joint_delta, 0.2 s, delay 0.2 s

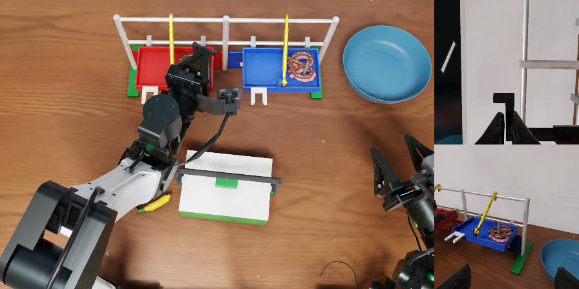R joints -31 31 11 17 -54 -2, 259 -253 238, 93 36 -3, 37 -93 0, 59. L joints -25 97 40 56 -4 87, 442 65 222, 94 -35 -1, -1 -2 -100, 5. Camera 28 32 901, 33 1 -94, 1 -100 -1

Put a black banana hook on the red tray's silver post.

R500500500500500500499 L505518491515512498495
